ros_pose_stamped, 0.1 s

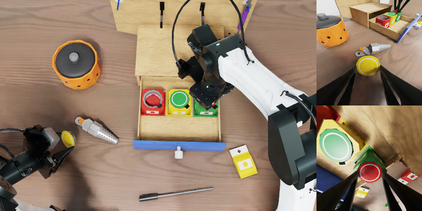R 348 -84 73, 0 1 -100, 69 -73 0, 51. L 230 302 50, 60 -62 -50, -72 -70 0, 51. Camera 11 34 915, 35 2 -94, 1 -100 -2
right_pose: {position: {x: 0.3477, y: -0.0837, z: 0.0731}, orientation: {x: -0.929, y: -0.371, z: -0.003, w: 0.002}}
right_gripper: {position: 0.0511}
left_pose: {position: {x: 0.2297, y: 0.3017, z: 0.0499}, orientation: {x: 0.798, y: -0.337, z: 0.459, w: 0.196}}
left_gripper: {position: 0.0512}

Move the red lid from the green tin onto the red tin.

right_pose: {position: {x: 0.3509, y: -0.0829, z: 0.0941}, orientation: {x: -0.928, y: -0.371, z: -0.028, w: 0.003}}
right_gripper: {position: 0.0463}
left_pose: {position: {x: 0.2296, y: 0.3016, z: 0.0500}, orientation: {x: 0.798, y: -0.337, z: 0.460, w: 0.197}}
left_gripper: {position: 0.0472}
